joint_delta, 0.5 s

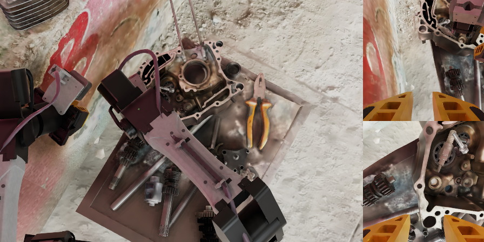R joints 48 115 102 -66 14 8, 312 63 139, 28 -2 -96, 60 -77 20, 31. L joints 11 70 65 -57 27 37, 296 213 224, 51 -36 -78, -55 -84 3, 17. Camera 43 -28 1083, 28 3 -96, 11 -99 0

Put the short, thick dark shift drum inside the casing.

R578482431477537748512 L579503631386439443501
